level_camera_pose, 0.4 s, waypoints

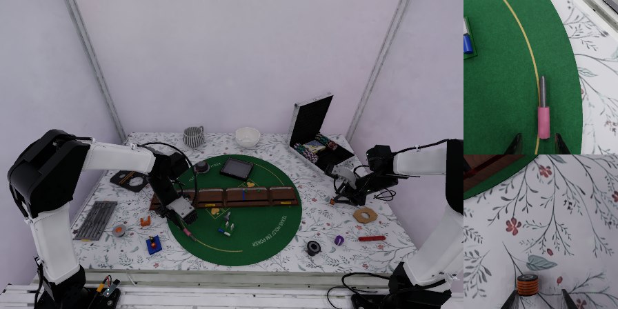R 378 620 497, -43 86 29, 52 -3 85, 36. L -155 622 388, 37 87 -33, -69 2 -72, 28. Camera 655, 0 65 76, 100 0 0
R594655374457586529552497585036 L461655347537587467431502428028

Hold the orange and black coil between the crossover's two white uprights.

R592660373456586526552500586035 L462660345537587467433501426027
